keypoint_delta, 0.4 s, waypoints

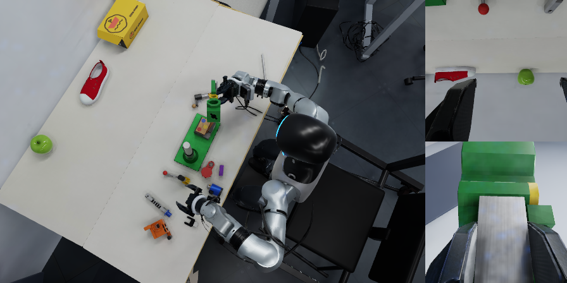R 20 887 366, -50 -55 -67, 0 -77 63, 32. L -100 994 56, -63 69 36, -48 2 -88, 58. Camera 1159, 0 97 24, 100 0 0

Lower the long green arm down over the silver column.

R472445474534551472534592417 L500500500498500496502500504
